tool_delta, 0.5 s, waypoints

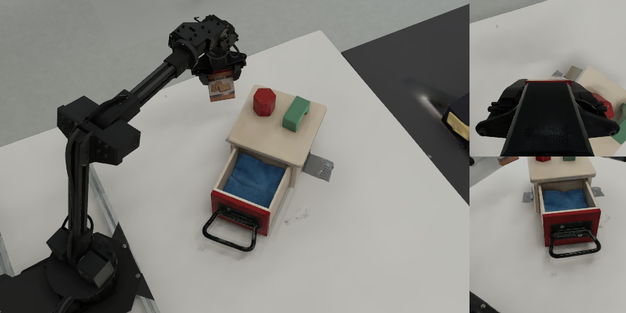R -35 801 669, 1 97 23, 98 -5 17, 49. Camera 977, -1 85 52, 100 1 0

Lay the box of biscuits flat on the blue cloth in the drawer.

R440491463497480518457
